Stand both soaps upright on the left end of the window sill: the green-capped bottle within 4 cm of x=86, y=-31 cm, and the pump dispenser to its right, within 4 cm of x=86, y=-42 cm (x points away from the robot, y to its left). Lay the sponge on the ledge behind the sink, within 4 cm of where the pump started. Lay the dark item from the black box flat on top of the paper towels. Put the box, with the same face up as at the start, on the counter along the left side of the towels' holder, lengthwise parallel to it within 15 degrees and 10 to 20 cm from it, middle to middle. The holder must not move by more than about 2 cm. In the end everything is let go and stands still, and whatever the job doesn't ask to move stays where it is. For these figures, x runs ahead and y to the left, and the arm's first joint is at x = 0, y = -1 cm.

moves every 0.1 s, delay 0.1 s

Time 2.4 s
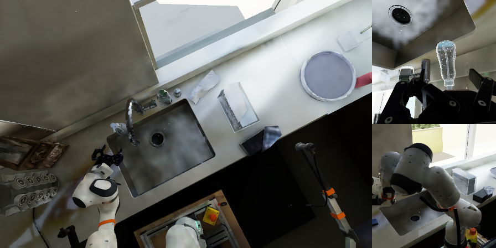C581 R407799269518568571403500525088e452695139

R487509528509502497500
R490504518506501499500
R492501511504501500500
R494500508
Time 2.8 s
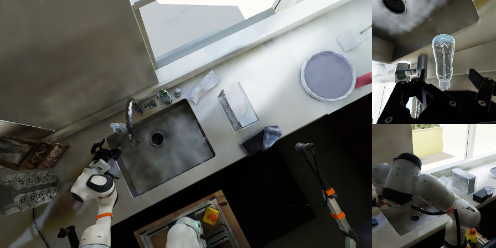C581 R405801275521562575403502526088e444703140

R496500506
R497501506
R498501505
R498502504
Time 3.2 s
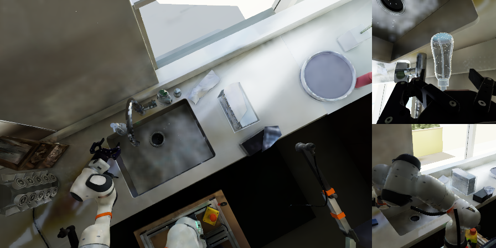C581 R404801276521562576404501526088e443705140

R498501502
hold
hold
hold
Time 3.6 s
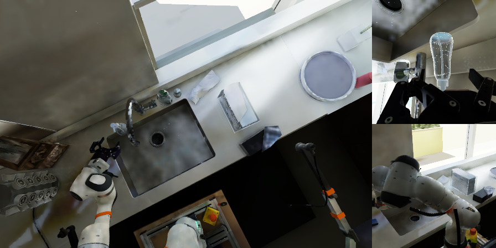C581 R404801277522561576404501527088e442706140

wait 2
R504504509
R507509520
R511514533
R513517542
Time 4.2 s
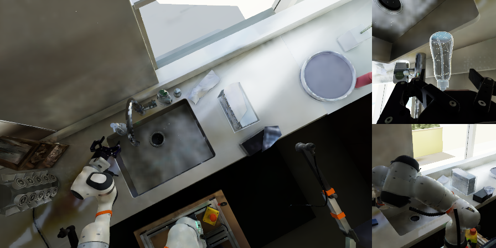C581 R405803280521562576404499527088e441707143

R511516542
R508513538
R504508530500498498500
R501504523500497498500
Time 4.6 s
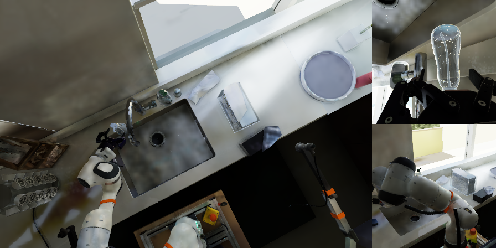C581 R410807292521562576404498529088e438711151

R498501514499497498500
R497500507499497498500
R497499503499498498479
R497499501499498498479
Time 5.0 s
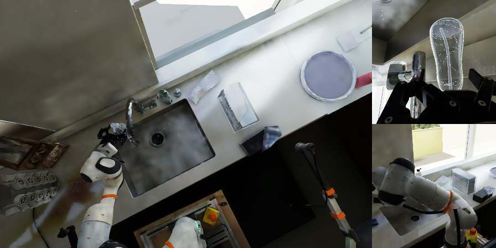C581 R410808295521561576404498528085e437713155

R498499501499498498481
R498499501499498498492
R499499501499498498460
R500499501500499499460
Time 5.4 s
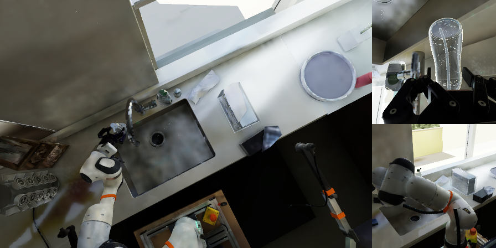C581 R409808295521562576404499527066e437713155

R500500501500500499460
R500500501500500500460
R500501501500500500460
R501501501500500500460
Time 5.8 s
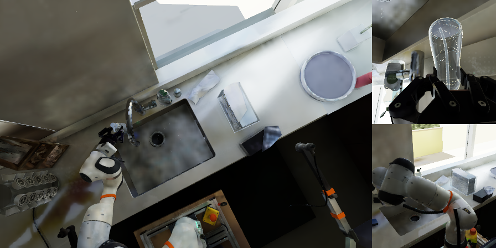C581 R409808296520562576403500526045e437713155

R501488500500500500460
R501475499500500500460
R501449499
R502426496
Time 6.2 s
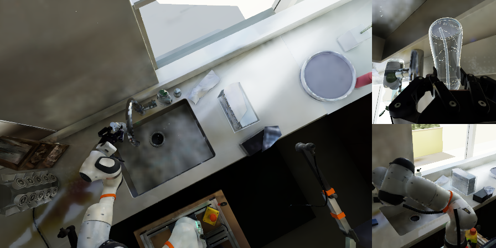C581 R409804297520561577403500525045e438711154

R503419491
R505422486497502501490
R506442484496502501490
R508459485496502501490
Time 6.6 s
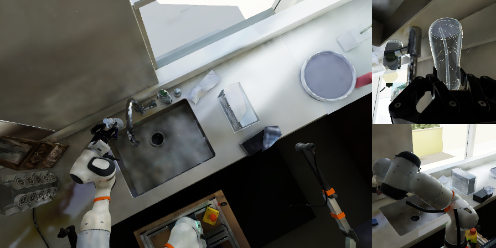C581 R407781298519559578403499525045e444703151

R508478488496502500490
R509491490497502499490
R509497491497502499490
R508499492498502499490
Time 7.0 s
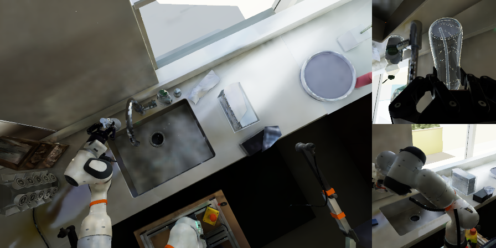C581 R408776297519560577403499525045e447699150

R507499492
R507498492
R506498492
R505498494
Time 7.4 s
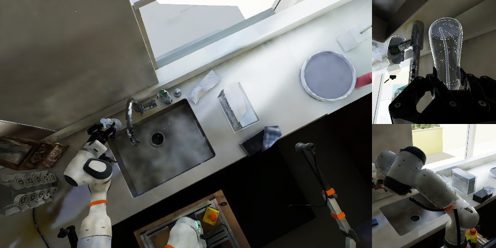C581 R408776296521561577403500526045e448698150

R504499496
R503500498
hold
hold
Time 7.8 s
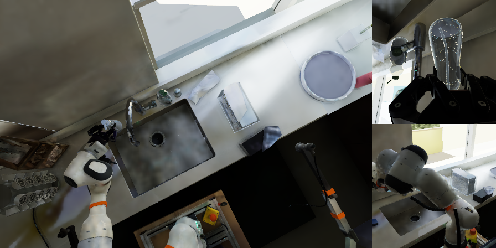C581 R410776294521562576404500527045e449697149

hold
R499499501
R499499501
R499499501
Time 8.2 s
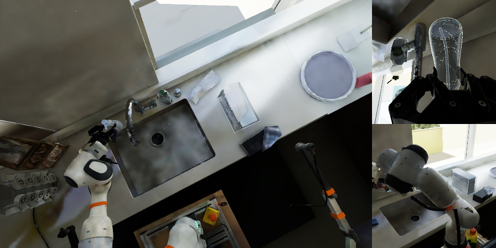C581 R410775294521562576404500526045e450696148

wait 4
R500488499
R500476496
R502452490
R504434484
R505420478
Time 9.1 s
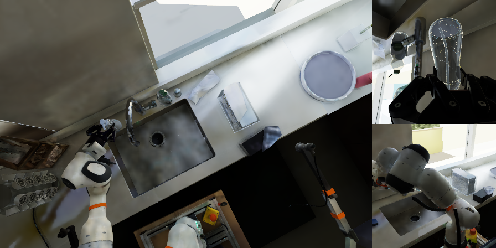C581 R410764294522559578404500527045e453694145

R505415476496499501490
R506414475496499501490
R507415476496499501490
R511416480496498500490
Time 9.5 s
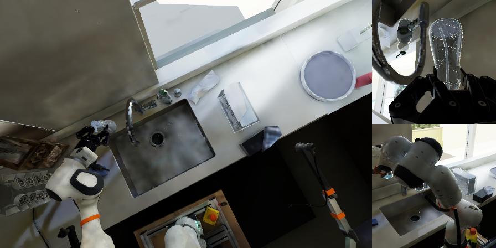C581 R412737287521559578404499527045e464686139

R514416483497498499490
R525419492497496499490
R533422499497495500490
R546433510497494500490
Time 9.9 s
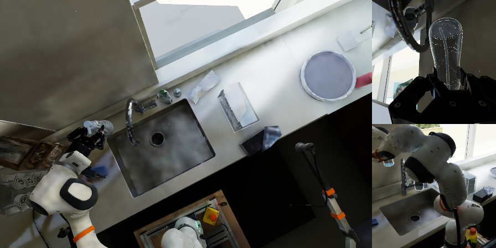C581 R420711285520559578403500525045e474681136

R555444519496493501490
R563462529496491501490
R566474536497490501490
R565488543498488502490
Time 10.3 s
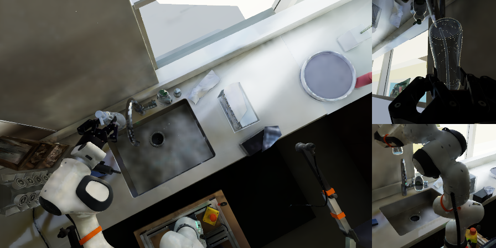C581 R441695292517561577402501521045e483677138

R565497546499488502490
R562506549500488502490
R560510551501488501490
R556515554501489501490
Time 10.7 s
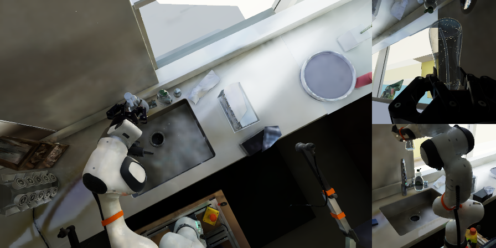C581 R465696308510562578401501512045e492674146

R553518557501490502490
R548523561501491502490
R544525564502491503490
R539528568503492503490
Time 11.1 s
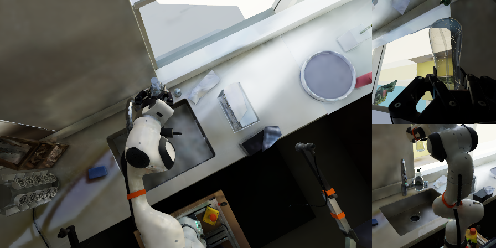C581 R483707324505564577400501505045e501675160

R537531572503493502490
R533536574503494502490
R529539575504495502490
R524542576504496502490
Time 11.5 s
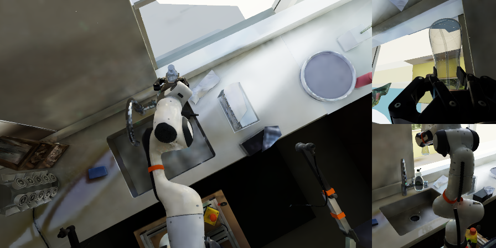C581 R495722342500564576400500500045e510680178

R519545576504497502490
R513546576505498502490
R510547576505499502490
R510547576505500502490
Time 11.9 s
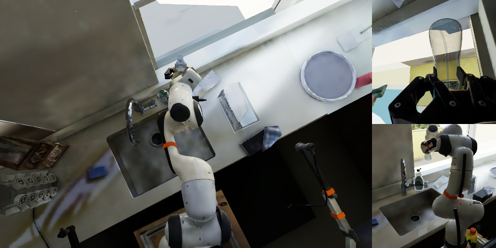C581 R501742361498565576400500497045e517693198

R511547577505501503490
R511546572506501503490
R512546566506501502490
R512544554506501501490
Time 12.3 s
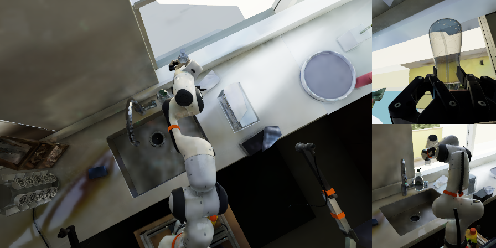C581 R503763378497566575400498498045e517711214

R511542543506501501490
R509530531506501500490
R507520523507501500490
R507506517506501500490
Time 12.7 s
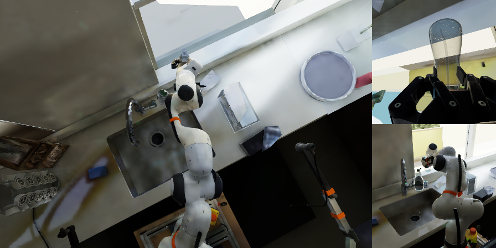C581 R504782386497565576400498498045e516727223

R506498512506501500490
R507497508504501500490
R507500505503501501490
R507500504
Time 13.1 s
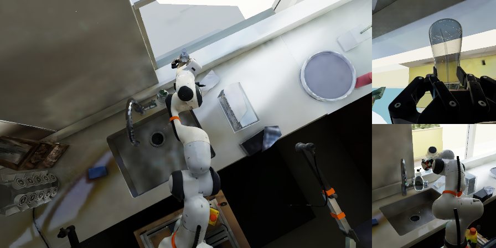C581 R504783388497563578400499498045e515732225

R507500503
R507500503
R507500502
R507500502
